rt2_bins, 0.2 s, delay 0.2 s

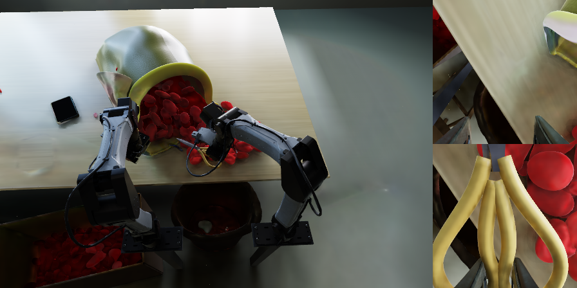R 260 -4 134, 9 18 -98, 87 -50 -1, 21. L 259 279 158, 8 11 -99, 89 -46 2, 46. Camera -189 17 898, 55 -3 -83, -4 -100 0

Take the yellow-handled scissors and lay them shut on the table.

0 128 128 128 128 128 128 214 136 107 131 125 130 125 137
